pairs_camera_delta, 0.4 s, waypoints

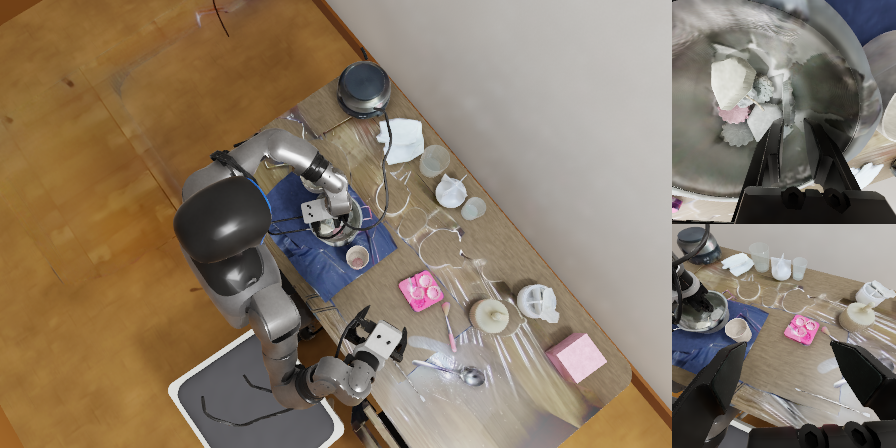R 102 200 956, 41 -57 71, 85 52 -8, 82. L 5 -41 1183, -1 3 100, -20 -98 3, 19. Camera 1182, 0 -21 -98

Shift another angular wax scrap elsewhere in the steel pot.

R: position x=+0 y=+0 z=+0 rotation rx=-0.1 ry=+0.1 rz=+0.0 | L: position x=+0 y=+1 z=-27 rotation rx=-0.2 ry=-0.5 rz=-0.5 grip=-1
